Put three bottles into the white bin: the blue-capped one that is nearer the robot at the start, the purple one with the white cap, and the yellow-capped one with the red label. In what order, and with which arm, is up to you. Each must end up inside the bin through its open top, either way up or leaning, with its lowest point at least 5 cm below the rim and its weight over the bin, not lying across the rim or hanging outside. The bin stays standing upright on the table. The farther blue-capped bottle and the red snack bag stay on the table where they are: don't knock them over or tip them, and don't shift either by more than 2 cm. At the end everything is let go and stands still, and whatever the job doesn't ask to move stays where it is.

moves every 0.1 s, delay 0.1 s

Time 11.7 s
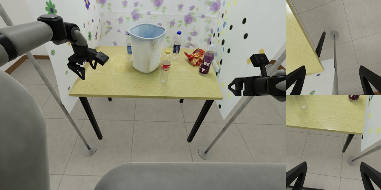C546 R599598357493569572600501509079e600595252 L441598377498600501465500406079e427530288

B519504496
B519504496
B519504496
B519504496
B519504495
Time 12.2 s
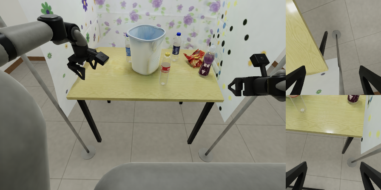C546 R595598355493569572600501509079e596595251 L437598375498600501465500406079e423530286

B519504495
B519504496
B519504496
B519504496
B520504496
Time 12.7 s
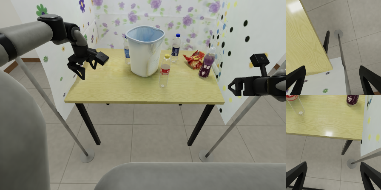C545 R596594363492569572600501510079e597590258 L437594382498600501466500406079e424526293

B520504496
B520504496
B519504496
B519504495
B519504496
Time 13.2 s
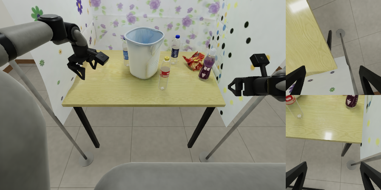C545 R596597359493569572600501509079e597593255 L438597379498600501465500406079e424529290

B519504496
B519504496
B519504496
B519504496
B519504495
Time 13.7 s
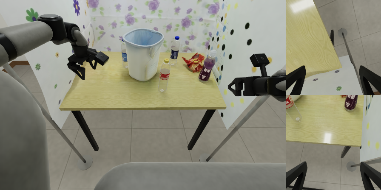C546 R597600357493569572600501509079e598596252 L439600376498600501465500406079e425532287

B519504495
B519504496
B519504496
B519504496
B519504496
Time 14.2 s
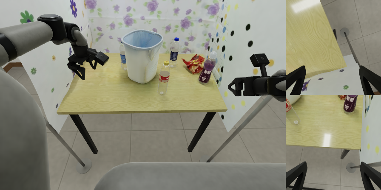C546 R600598358493569572600501509079e600594253 L441598378498600501465500406079e427530289

B519504496
B519504496
B519504496
B520504496
B520504496
